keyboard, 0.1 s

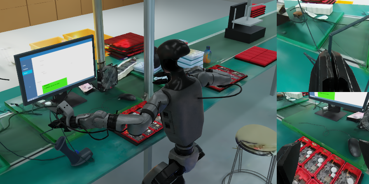R 89 726 1526, -97 21 9, 9 1 100, 79. L -356 722 1081, -93 26 26, 29 8 95, 3. Camera 958, 0 47 88, 100 0 0

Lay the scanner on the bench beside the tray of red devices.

L> x3
